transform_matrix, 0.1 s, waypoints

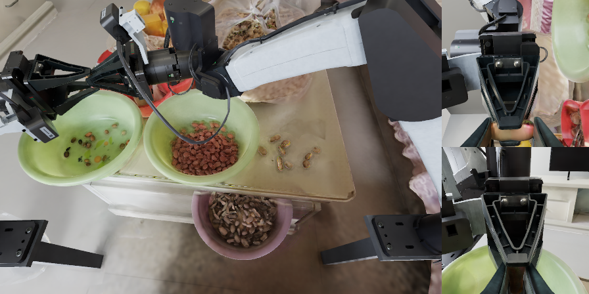R 237 189 180, -24 97 -2, 97 24 -2, 13. L 233 205 178, 24 -97 -1, -1 1 -100, 31. Camera -68 -20 437, 53 -2 -85, -2 -100 1
right matrix: 0.012 0.972 -0.236 0.237 0.020 0.236 0.972 0.189 1.000 -0.017 -0.017 0.180; gripper: 0.013
left matrix: -0.971 -0.010 0.238 0.233 -0.238 0.006 -0.971 0.205 0.009 -1.000 -0.008 0.178; gripper: 0.031

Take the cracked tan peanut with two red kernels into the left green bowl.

right matrix: 0.014 0.973 -0.231 0.237 0.034 0.230 0.973 0.188 0.999 -0.022 -0.030 0.180
left matrix: -0.970 -0.012 0.243 0.234 -0.243 -0.002 -0.970 0.205 0.012 -1.000 -0.001 0.177; gripper: 0.028
